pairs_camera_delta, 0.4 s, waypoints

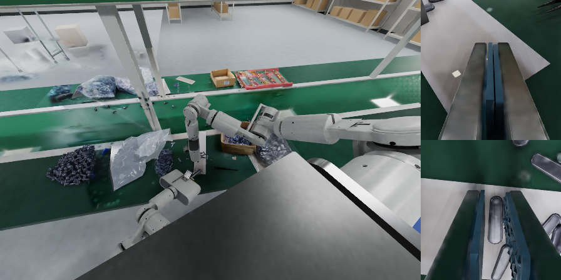R -76 99 790, 0 63 78, -11 -77 63, 10. L -61 163 736, 51 -27 82, 81 46 -36, 0. Base. Head -28 52. Camera 689, 0 -63 -78

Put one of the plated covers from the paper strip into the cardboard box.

R: position x=+1 y=-8 z=-13 rotation rx=-0.1 ry=+0.2 rz=-0.1 grip=-9 | L: position x=+0 y=+0 z=+0 | base forward=+0 left=+0 turn_left=+0.0
